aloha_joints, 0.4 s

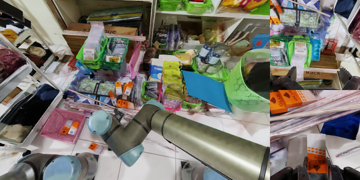R joints 142 -86 123 -131 -97 -99, 201 121 99, 14 -3 -99, -47 -88 -4, 35. L joints 91 -110 87 -101 -91 1, 440 441 551, 55 0 -84, -1 100 0, 87. Camera 77 0 750, 51 6 -86, 7 -100 -3
[1.588, -1.928, 1.523, -1.754, -1.590, 0.022, 1.00, 2.483, -1.500, 2.141, -2.288, -1.696, -1.735, 0.40]

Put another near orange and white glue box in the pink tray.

[1.588, -1.928, 1.523, -1.754, -1.590, 0.022, 1.00, 2.501, -1.452, 2.056, -2.248, -1.697, -1.741, 0.39]
